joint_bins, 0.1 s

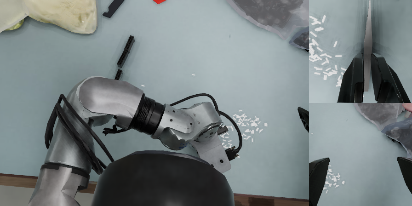R joints -9 -46 -47 -40 7 79 77, 243 -268 167, 73 34 -60, 42 -91 -1, 82. L joints -91 14 -92 -9 -8 44 -65, 162 -63 13, -15 -7 -99, -52 85 2, 9. Camera 112 23 687, 18 2 -98, 12 -99 0

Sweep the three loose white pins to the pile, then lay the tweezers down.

128 128 128 128 128 128 128 255 128 127 128 130 128 127 128 28
